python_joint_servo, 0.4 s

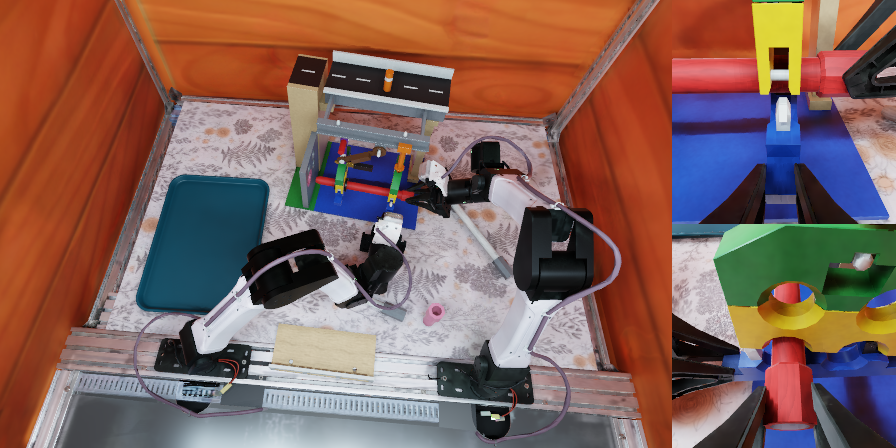R joints 6 111 73 -30 -58 -69, 400 -133 106, 13 86 -49, 99 -12 6, 25. L joints -63 132 61 60 -54 -9, 355 -83 65, 98 -15 -13, -15 -99 0, 18. Camera -135 19 940, 47 2 -88, 8 -100 2
right.servo_j([0.098, 1.941, 1.276, -0.516, -1.014, -1.197])
right.gripper.move(0.025)
left.servo_j([-1.104, 2.310, 1.065, 1.045, -0.939, -0.154])
left.gripper.move(0.018)

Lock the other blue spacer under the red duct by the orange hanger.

right.gripper.move(0.000)
left.servo_j([-1.105, 2.281, 1.067, 1.009, -0.940, -0.156])
left.gripper.move(0.000)
